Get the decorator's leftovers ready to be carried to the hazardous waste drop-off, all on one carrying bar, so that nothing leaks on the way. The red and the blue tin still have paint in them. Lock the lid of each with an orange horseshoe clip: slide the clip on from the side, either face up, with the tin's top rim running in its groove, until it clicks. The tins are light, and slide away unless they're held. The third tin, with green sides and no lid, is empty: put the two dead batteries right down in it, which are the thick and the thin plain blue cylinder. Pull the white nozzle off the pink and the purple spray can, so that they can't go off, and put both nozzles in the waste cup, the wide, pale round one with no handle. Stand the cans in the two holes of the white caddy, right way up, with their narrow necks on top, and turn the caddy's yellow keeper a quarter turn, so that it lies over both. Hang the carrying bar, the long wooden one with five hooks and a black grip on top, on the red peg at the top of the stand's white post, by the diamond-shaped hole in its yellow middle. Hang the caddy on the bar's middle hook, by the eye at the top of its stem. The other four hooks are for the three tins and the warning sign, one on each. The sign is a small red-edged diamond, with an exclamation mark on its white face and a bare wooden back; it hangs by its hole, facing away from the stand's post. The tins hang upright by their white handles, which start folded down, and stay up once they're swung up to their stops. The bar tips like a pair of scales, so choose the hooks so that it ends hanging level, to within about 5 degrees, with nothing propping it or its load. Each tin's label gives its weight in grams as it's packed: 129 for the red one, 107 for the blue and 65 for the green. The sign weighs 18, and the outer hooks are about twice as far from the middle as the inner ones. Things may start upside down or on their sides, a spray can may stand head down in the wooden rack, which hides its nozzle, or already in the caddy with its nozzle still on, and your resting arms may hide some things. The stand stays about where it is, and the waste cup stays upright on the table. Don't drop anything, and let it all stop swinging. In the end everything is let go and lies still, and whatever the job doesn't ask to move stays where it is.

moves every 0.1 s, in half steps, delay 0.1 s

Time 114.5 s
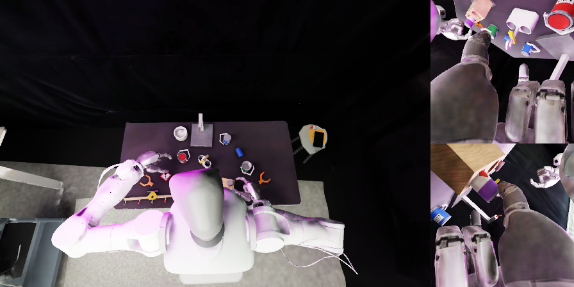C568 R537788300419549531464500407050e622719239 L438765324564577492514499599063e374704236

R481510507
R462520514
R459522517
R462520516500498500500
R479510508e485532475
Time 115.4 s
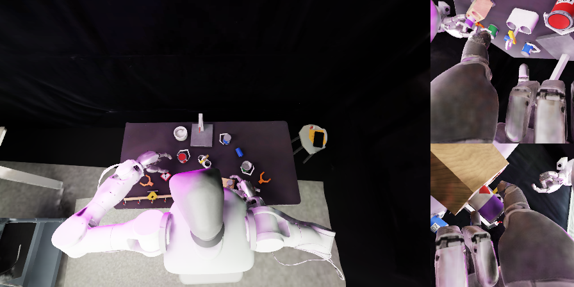C568 R529793303418549530465500406050e618730234 L438765324564577492514499599064e374704236

R500500500500500500460
R500500500498500499474
R500500500498500499475
R500500500500500500475
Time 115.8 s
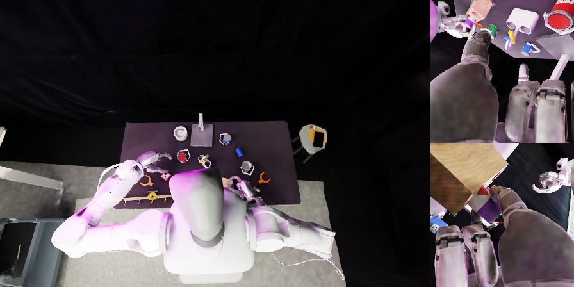C568 R529793303419550530465500406028e618729234 L438765324564577492514499599064e374704236

R500500500500500500475
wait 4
R500472500 L526496504501502498473
R500444500 L554492508501504496473
R502422501 L584488513502508492489
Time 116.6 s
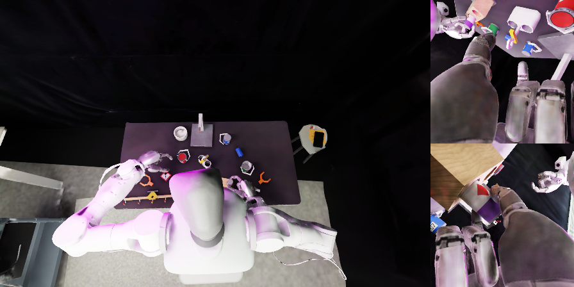C568 R529784304418549530465500406028e620723237 L445764326565576491516498599036e374707240

R502410501 L602486514503508490500
R492428514512492510490e510466509 L609482518504510487500
R481448528521486519490e495518482 L608480524505514483500
R468448543531480528490 L608476530508516473500
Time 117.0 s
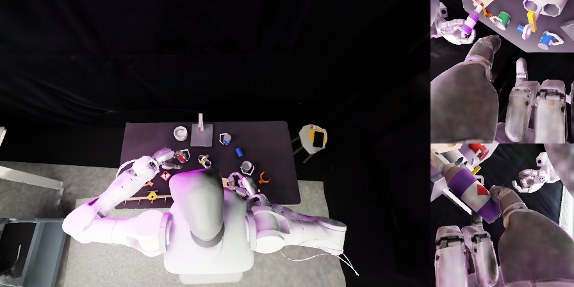C568 R527771306414541529470505405028e621720239 L465761329570570488522494597036e376715251

R458442558540474533490 L607472534510518467500
R447434566539472530490 L600482528512520468500
R440430568536470527490 L594492522513520470500
R447438557531476522490 L571506507511516478500
